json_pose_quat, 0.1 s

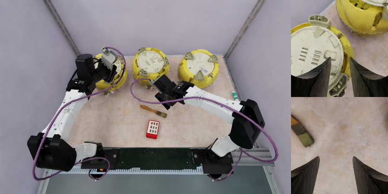R 277 -94 132, 49 6 -87, 61 -74 29, 55. L 390 211 270, 79 -47 -40, -59 -76 -27, 30. Camera -109 19 852, 50 3 -87, 1 -100 -4
{"right": {"position": [0.277, -0.094, 0.132], "rotation": [0.063, 0.900, 0.354, 0.246], "gripper": 0.055}, "left": {"position": [0.390, 0.211, 0.270], "rotation": [0.066, 0.764, -0.339, 0.545], "gripper": 0.030}}

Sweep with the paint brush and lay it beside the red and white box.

{"right": {"position": [0.261, -0.065, 0.110], "rotation": [0.058, 0.884, 0.440, 0.148]}, "left": {"rotation": [0.067, 0.763, -0.340, 0.546]}}
